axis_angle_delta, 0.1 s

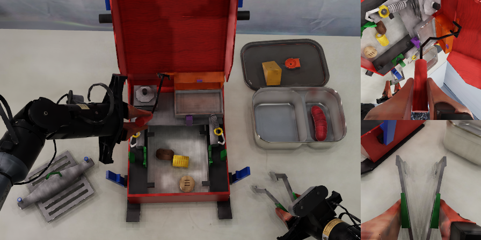R 254 -228 38, 56 44 -70, 62 -79 0, 44. L 362 90 236, 37 -67 -64, 76 -17 62, 17. Camera -5 5 985, 44 1 -90, 3 -100 0

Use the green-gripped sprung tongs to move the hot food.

right position: 0.6 -0.6 3.6; rotation: 0.11 -0.42 -0.90 6.2; gripper: 4.2
left position: 0.3 -0.2 -0.1; rotation: 0.03 -1.00 -0.07 0.5; gripper: 0.0
